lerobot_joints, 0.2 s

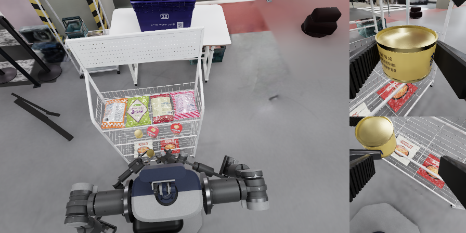R joints -75 89 27 -101 -6 72 31, 374 58 -281, 53 37 -76, 58 -82 0, 72. L joints 97 85 -66 -64 47 -33 -39, 399 143 -326, 65 -73 -19, -75 -67 0, 61. Camera -104 -42 1163, 48 -3 -87, -10 -100 -2
{"right_j1.pos": -74.7, "right_j2.pos": 89.0, "right_j3.pos": 27.3, "right_j4.pos": -100.7, "right_j5.pos": -5.7, "right_j6.pos": 71.7, "right_j7.pos": 31.2, "right_grip.pos": 97, "left_j1.pos": 97.4, "left_j2.pos": 84.8, "left_j3.pos": -65.8, "left_j4.pos": -63.7, "left_j5.pos": 46.6, "left_j6.pos": -33.2, "left_j7.pos": -38.6, "left_grip.pos": 82}

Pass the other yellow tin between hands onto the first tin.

{"right_j1.pos": -73.4, "right_j2.pos": 89.0, "right_j3.pos": 25.9, "right_j4.pos": -100.2, "right_j5.pos": -5.2, "right_j6.pos": 72.3, "right_j7.pos": 32.9, "right_grip.pos": 99, "left_j1.pos": 102.0, "left_j2.pos": 80.3, "left_j3.pos": -64.0, "left_j4.pos": -77.4, "left_j5.pos": 48.6, "left_j6.pos": -25.2, "left_j7.pos": -45.5, "left_grip.pos": 69}
